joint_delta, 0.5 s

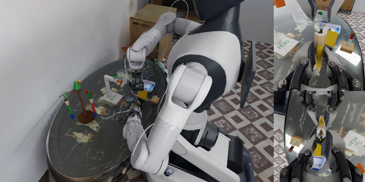R joints -1 -68 -18 -101 -13 -33 60, 315 22 212, -11 24 -97, 91 42 0, 15. L joints 81 -49 -25 -87 66 -13 35, 313 33 150, 42 -91 -4, -91 -42 4, 15. Camera -47 700 958, 34 -64 -69, -89 -47 0

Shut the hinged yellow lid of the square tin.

R529572522452522485486515 L509588483472479467546485
